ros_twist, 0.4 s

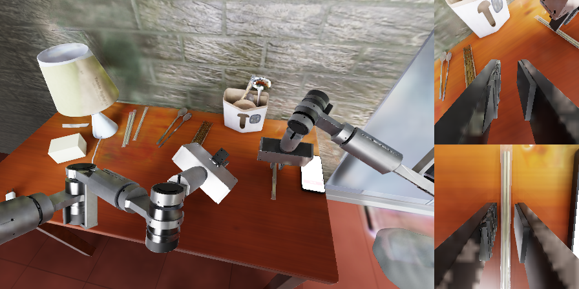R 621 -137 36, 34 -3 -94, -9 -100 0, 19. L 533 47 142, 73 -19 -66, -51 -79 -34, 18. Base. Head 6 48. Camera 174 4 621, 66 9 -74, 12 -99 -2

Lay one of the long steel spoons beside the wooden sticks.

right_twist: {linear: {x: 0.004, y: -0.003, z: 0.017}, angular: {x: 0.01, y: -0.01, z: -0.01}}
right_gripper: {position: 0.018}
left_twist: {linear: {x: 0.000, y: 0.000, z: 0.000}, angular: {x: 0.00, y: 0.00, z: 0.00}}
left_gripper: {position: 0.017}
cmd_vel: {linear: {x: 0.000, y: 0.000}, angular: {z: 0.000}}
head: {pan: 0.00, tilt: 0.00}
